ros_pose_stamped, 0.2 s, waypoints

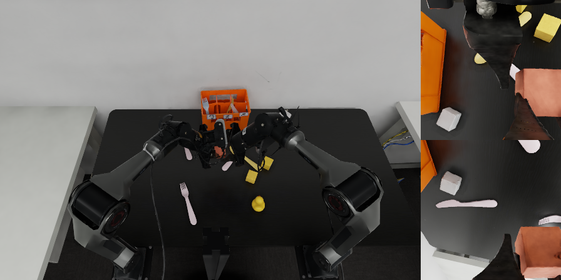R 314 -5 164, 12 51 -85, -98 -8 -18, 58. L 312 27 167, 20 -48 -85, -98 -7 -19, 29. Camera -97 46 880, 54 0 -84, -1 -100 0
right_pose: {position: {x: 0.3135, y: -0.0045, z: 0.1645}, orientation: {x: -0.724, y: 0.633, z: 0.131, w: 0.241}}
right_gripper: {position: 0.0581}
left_pose: {position: {x: 0.3122, y: 0.0273, z: 0.1672}, orientation: {x: 0.687, y: -0.674, z: 0.250, w: 0.107}}
left_gripper: {position: 0.0289}

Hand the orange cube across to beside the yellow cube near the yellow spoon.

right_pose: {position: {x: 0.3146, y: -0.0053, z: 0.1616}, orientation: {x: -0.723, y: 0.633, z: 0.129, w: 0.243}}
right_gripper: {position: 0.0572}
left_pose: {position: {x: 0.3122, y: 0.0273, z: 0.1672}, orientation: {x: 0.686, y: -0.675, z: 0.250, w: 0.107}}
left_gripper: {position: 0.0000}
